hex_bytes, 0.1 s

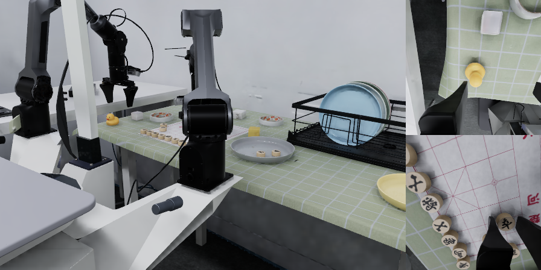R -7 354 1127, 0 100 1, 88 0 47, 37. L -302 282 1287, 0 100 0, 80 0 -59, 99. Camera 372, 0 30 95, 100 0 0

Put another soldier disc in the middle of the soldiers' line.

8098067828008008009F3800800800800800800014
